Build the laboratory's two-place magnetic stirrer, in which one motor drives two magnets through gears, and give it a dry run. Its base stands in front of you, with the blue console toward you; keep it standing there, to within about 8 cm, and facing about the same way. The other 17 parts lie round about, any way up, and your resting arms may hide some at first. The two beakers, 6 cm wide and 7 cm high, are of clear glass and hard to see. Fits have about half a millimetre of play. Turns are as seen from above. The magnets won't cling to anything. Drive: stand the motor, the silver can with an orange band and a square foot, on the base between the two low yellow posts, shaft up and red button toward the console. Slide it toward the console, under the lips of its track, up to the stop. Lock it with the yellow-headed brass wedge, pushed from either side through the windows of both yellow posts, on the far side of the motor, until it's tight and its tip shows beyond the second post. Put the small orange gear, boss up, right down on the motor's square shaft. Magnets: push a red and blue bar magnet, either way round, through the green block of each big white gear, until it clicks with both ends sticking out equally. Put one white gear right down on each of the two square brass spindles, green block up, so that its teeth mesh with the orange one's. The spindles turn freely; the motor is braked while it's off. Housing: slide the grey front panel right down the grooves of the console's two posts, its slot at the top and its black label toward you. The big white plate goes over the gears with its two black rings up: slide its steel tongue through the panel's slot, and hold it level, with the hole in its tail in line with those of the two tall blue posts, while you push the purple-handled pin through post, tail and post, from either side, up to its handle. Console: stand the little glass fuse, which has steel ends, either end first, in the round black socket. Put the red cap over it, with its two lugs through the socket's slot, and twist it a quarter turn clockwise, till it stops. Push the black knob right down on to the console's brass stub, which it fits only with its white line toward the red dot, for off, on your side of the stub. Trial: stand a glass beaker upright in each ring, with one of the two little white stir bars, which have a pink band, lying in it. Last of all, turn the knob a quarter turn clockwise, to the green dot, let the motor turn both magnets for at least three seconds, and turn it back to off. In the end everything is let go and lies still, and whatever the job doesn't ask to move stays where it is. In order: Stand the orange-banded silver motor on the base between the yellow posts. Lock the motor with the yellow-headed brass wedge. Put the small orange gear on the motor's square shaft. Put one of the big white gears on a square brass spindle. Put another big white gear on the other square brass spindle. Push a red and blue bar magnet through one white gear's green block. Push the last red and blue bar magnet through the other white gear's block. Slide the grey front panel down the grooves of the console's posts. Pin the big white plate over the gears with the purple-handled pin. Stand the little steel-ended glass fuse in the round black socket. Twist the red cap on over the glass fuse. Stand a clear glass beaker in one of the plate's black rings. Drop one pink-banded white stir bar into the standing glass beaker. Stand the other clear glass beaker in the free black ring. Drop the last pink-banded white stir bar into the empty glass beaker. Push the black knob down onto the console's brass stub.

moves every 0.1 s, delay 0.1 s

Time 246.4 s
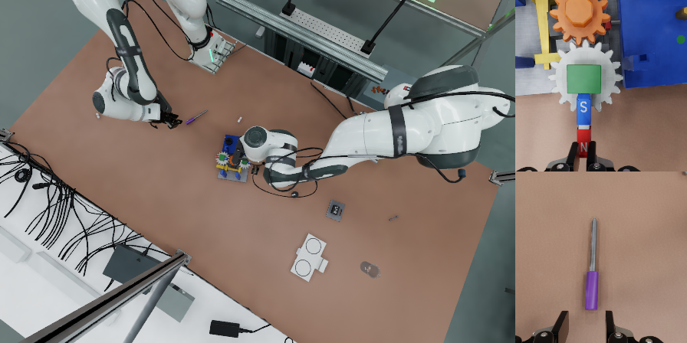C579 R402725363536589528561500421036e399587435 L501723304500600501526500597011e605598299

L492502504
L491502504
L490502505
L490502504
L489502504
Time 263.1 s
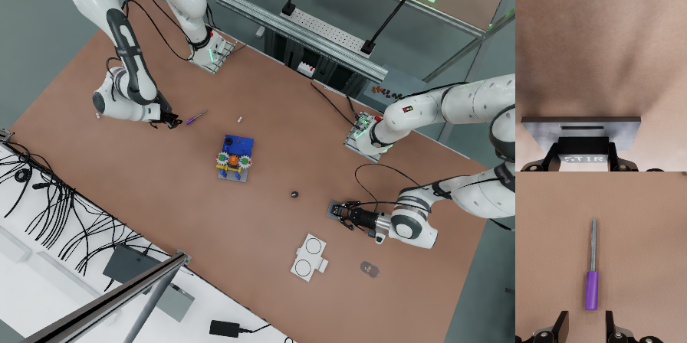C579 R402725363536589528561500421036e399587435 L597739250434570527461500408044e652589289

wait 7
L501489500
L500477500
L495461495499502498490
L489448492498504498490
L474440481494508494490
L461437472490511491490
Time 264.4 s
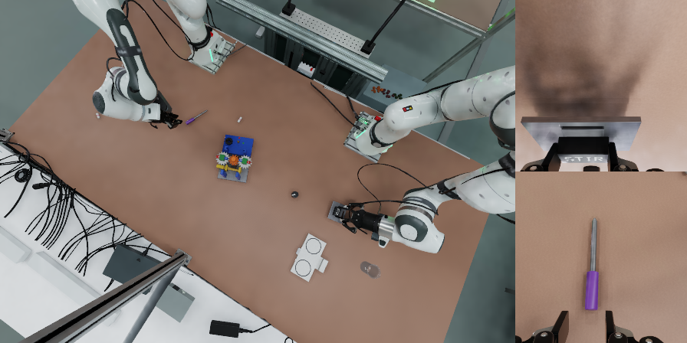C579 R402725363536589528561500421036e399587435 L596731247437573528460500408044e649585296

L448434466488514489490
L440434466487515488490
L435441469486516488490
L433449471486516489490
L426467476486516490490
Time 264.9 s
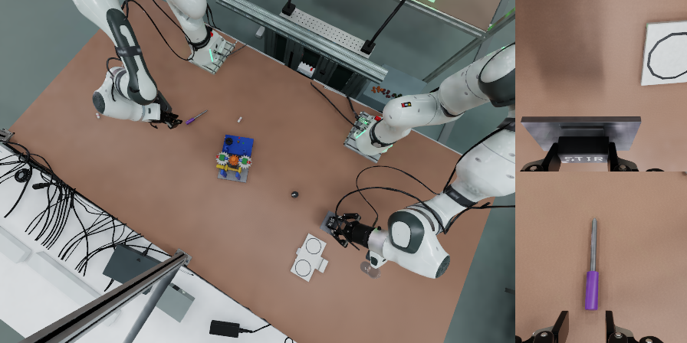C579 R402725363536589528561500421036e399587435 L577707236457587523444494418044e640579309

L420483478486516490490
L412496486486516491490
L406505491487517491490
L403510500487517492490
L404512507488517493490
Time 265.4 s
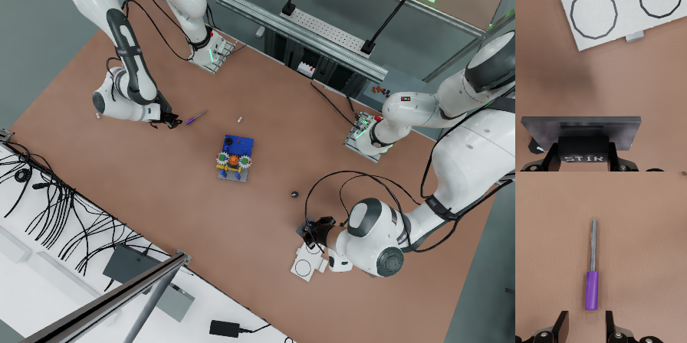C579 R402725363536589528561500421036e399587435 L548698233478597508426489434044e632580310

L407512517487516493490
L412511524487516492490
L418510533486516492490
L423510539486516492490
L432510547486516491490
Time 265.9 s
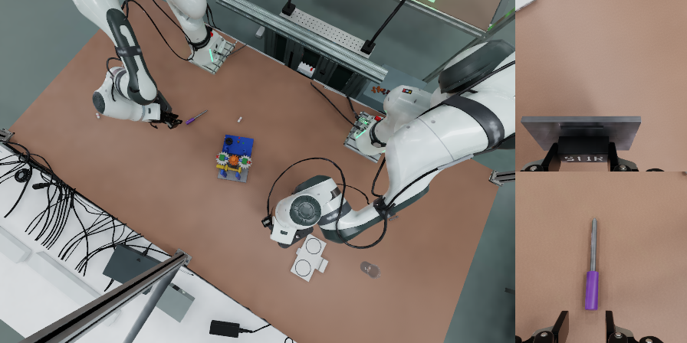C579 R402725363536589528561500421036e399587435 L515698246489599489412486455044e619586306

L440511552485515490490
L448511558485515490490
L454511562484515491490
L462511566484515491490
L468512568483515491490
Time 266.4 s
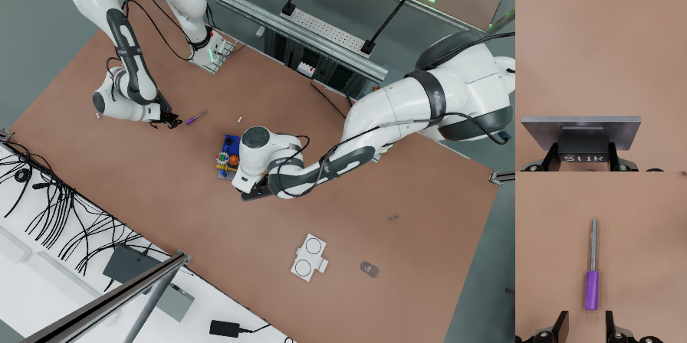C579 R402725363536589528561500421036e399587435 L494698273494594467403487478044e607589314

L475512571482515491490
L479512573482515491490
L479512573482514492490
L478512573482514492490
L470514567482513493490e460530533
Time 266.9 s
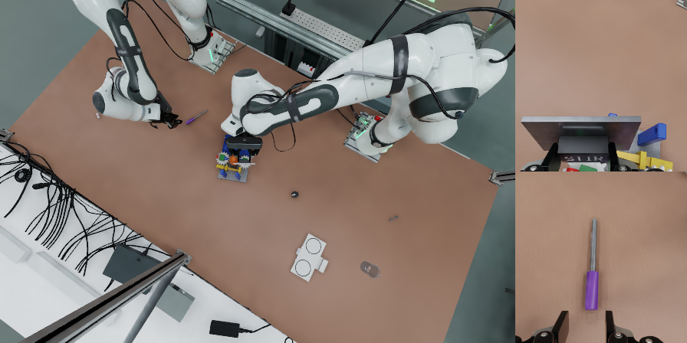C579 R402725363536589528561500421036e399587435 L486697305492583445400492502044e599591327

L464517561483512493490e455539533
L465527541487509494490
L469536523491505494490
L478543504495502495490
L485545492498499495490
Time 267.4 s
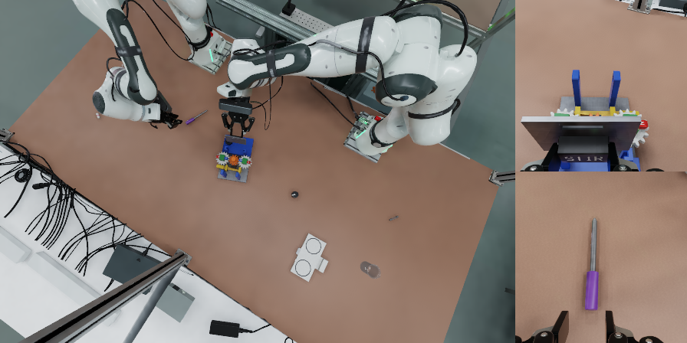C579 R402725363536589528561500421036e399587435 L477699329485571431402497518044e590598338

L491538488499498496490
L494531489500499496490
L495524493500499497490
L496521495500500497490
L496520495
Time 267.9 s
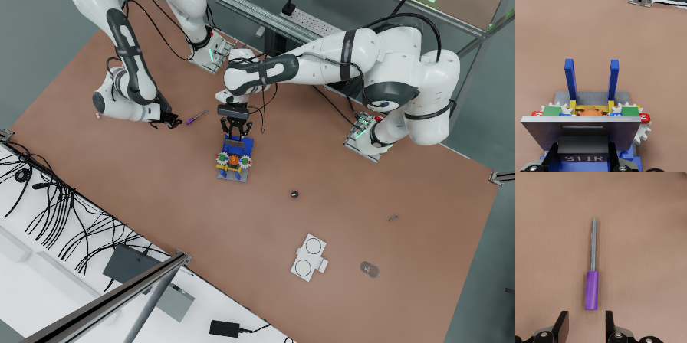C579 R402725363536589528561500421036e399587435 L475707327486570430402498518044e585603339

L496521496
L496521496501500497490
L496520496501500497490
L496519496
L496518495
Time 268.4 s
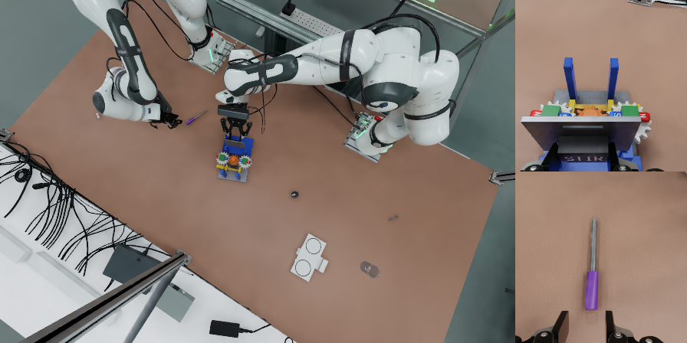C579 R402725363536589528561500421036e399587435 L475708328486570430402498518044e585604338

L496518495
L496517496
L497512497
L497506498
hold
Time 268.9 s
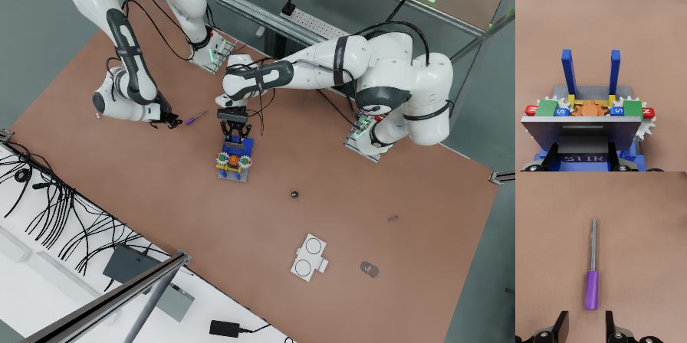C579 R402725363536589528561500421036e399587435 L475713327488571431401500517044e583607338

L500496499
L502495499
L503496499
L504497499
L504497500
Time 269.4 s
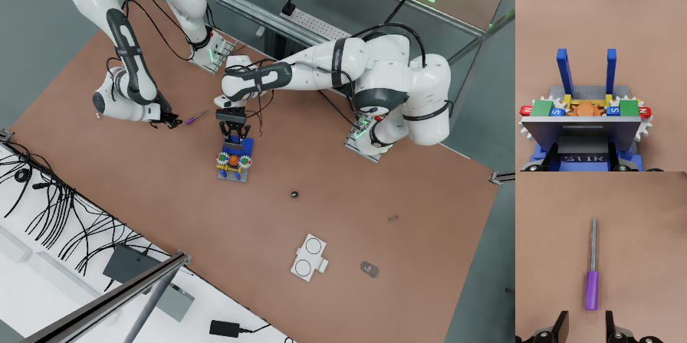C579 R402725363536589528561500421036e399587435 L473713326488571431402500518044e582608338

L504497500
L504497500
L504497500
L504498500
L504499501
L504500501
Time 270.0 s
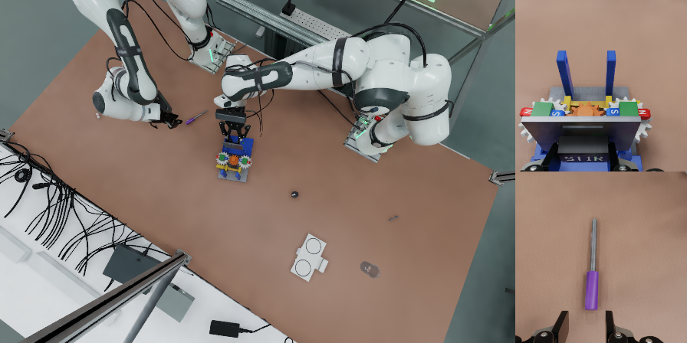C579 R402725363536589528561500421036e399587435 L473713326488571431402500518044e582607338

L503500501
L502500500
hold
hold
hold
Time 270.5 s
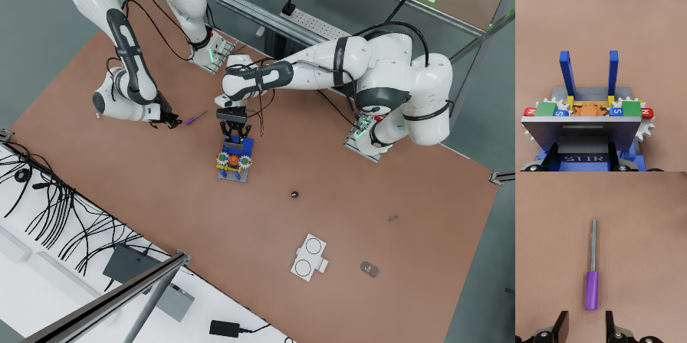C579 R402725363536589528561500421036e399587435 L474712326488571431402501518044e583607338

hold
hold
L500501500
L501502499
L501502499
L500503499
L500502500
hold
hold
hold
hold
hold
hold
hold
hold
hold
hold
hold
L499501500
L498501500
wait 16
L500502500
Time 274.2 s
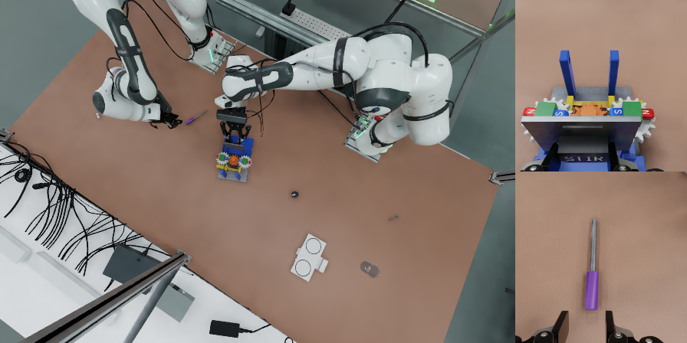C579 R402725363536589528561500421036e399587435 L474713326488571431402501518044e582607338

hold
L500502500
hold
L500502500
L500502500
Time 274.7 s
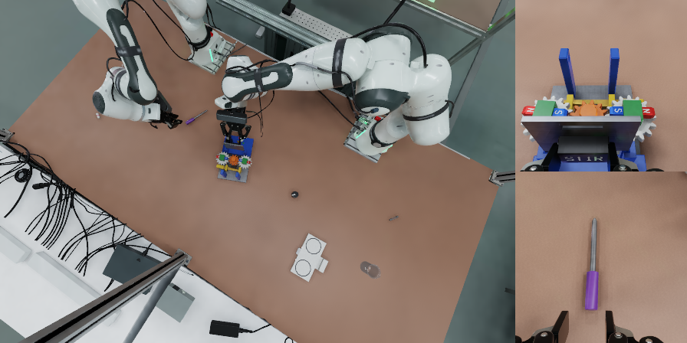C579 R402725363536589528561500421036e399587435 L474714326488571431402501518044e582608338

L500502500
L500502500
L500504500
L499506500
L499506500
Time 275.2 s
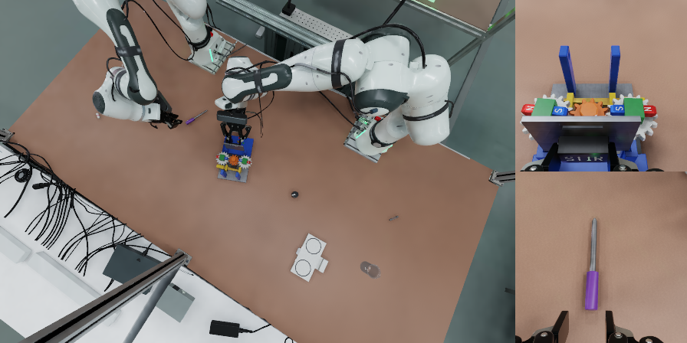C579 R402725363536589528561500421036e399587435 L474715326488572431402501517044e582608338

L500507501
L500509501
L500507501
L500508501
L500508501
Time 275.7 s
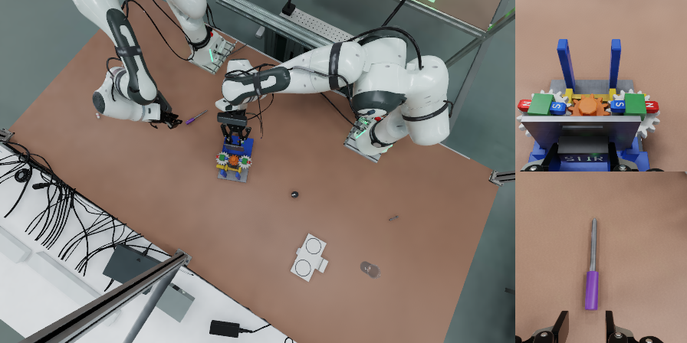C579 R402725363536589528561500421036e399587435 L474718326489572432401501517044e581609337

L500506501
L500507501
L500508501
L500507501
L500508501
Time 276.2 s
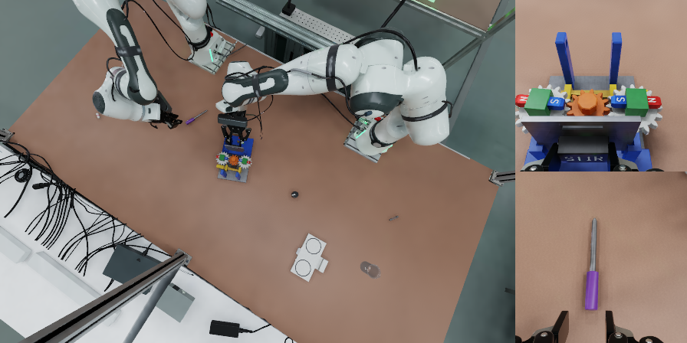C579 R402725363536589528561500421036e399587435 L474720326489572432401501517044e580611337

L500508501
L500507501
L500507501
L500508501
L500506501
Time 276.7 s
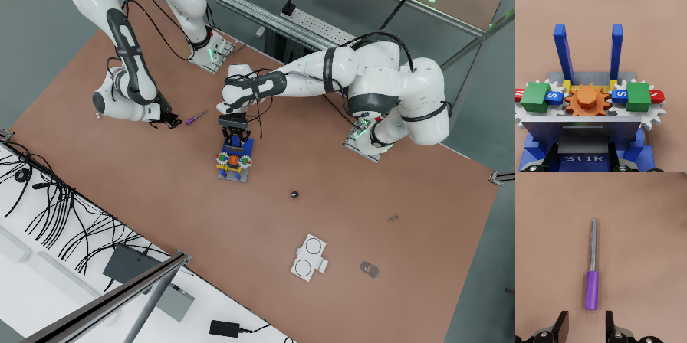C579 R402725363536589528561500421036e399587435 L474723326489572431401501517044e579612338

L501507501
L501508501
L501507501
L501506501
L501505501
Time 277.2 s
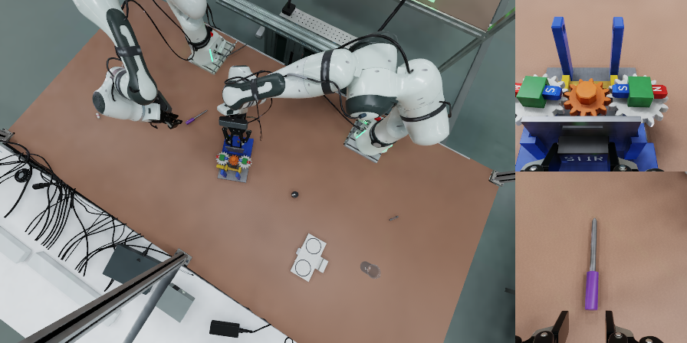C579 R402725363536589528561500421036e399587435 L474726326489572431401501517044e578613338

L501504501
L501504501
L501504501
L501504501
L501505501
L501506501
L501506501
L501506501
L501506501
L501506501
L501506501
